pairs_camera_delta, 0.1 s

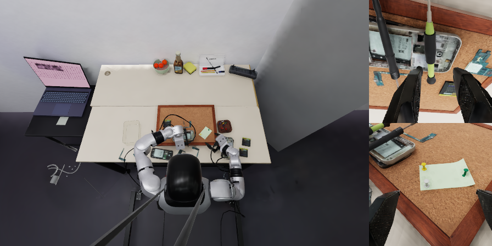R 166 98 1017, -63 -44 64, 72 -63 29, 82. L -46 76 997, -7 21 97, -97 21 -12, 32. Camera 1002, -1 -44 -90

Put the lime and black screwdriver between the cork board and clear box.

L: position x=+0 y=-1 z=+3 rotation rx=+0.1 ry=+0.1 rz=-0.2 grip=-1
